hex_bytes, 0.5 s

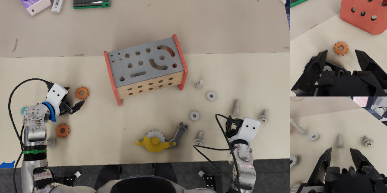R 327 805 133, 23 56 79, 96 0 -28, 48. L -241 807 219, 49 64 59, 77 0 -64, 72. Camera 847, 1 97 26, 100 -1 0

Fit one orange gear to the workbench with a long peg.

7D17FD8DD8068097DD6A67CA80B8D98297F08021EF
